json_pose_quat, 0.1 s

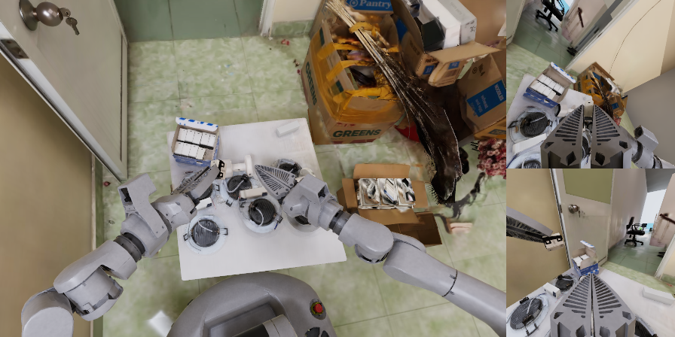R 568 -160 146, 83 44 -34, 46 -89 -3, 0. L 575 -27 232, 50 -77 -40, -33 -60 73, 20. Base. Camera 328 39 917, 30 -22 -93, -36 -93 11
{"right": {"position": [0.568, -0.160, 0.146], "rotation": [0.149, -0.798, -0.182, -0.555], "gripper": 0.000}, "left": {"position": [0.575, -0.027, 0.232], "rotation": [0.448, 0.836, -0.028, 0.317], "gripper": 0.020}, "base": [0.000, 0.000, 0.000]}

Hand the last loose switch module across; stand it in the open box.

{"right": {"position": [0.585, -0.157, 0.133], "rotation": [0.117, -0.812, -0.168, -0.546]}, "left": {"position": [0.594, -0.025, 0.217], "rotation": [0.366, 0.848, -0.090, 0.373], "gripper": 0.009}}
